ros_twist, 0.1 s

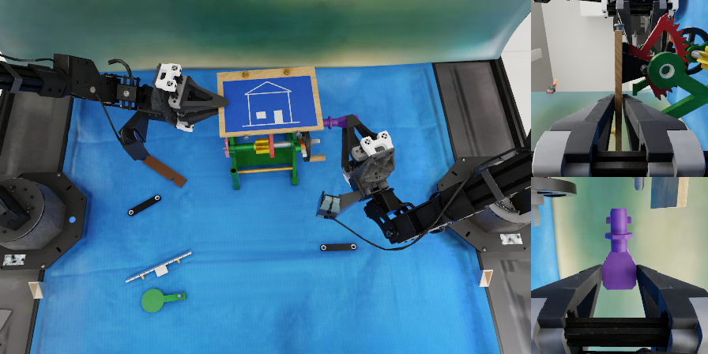R 121 -165 160, 95 31 -1, 1 0 100, 31. L 150 71 202, -21 -98 1, 1 -2 -100, 6. Camera -207 3 771, 36 -1 -93, -3 -100 0

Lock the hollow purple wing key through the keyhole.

right_twist: {linear: {x: 0.000, y: 0.000, z: 0.000}, angular: {x: 0.00, y: 0.00, z: 0.00}}
right_gripper: {position: 0.019}
left_twist: {linear: {x: 0.000, y: 0.000, z: 0.000}, angular: {x: 0.00, y: 0.00, z: 0.00}}
left_gripper: {position: 0.000}
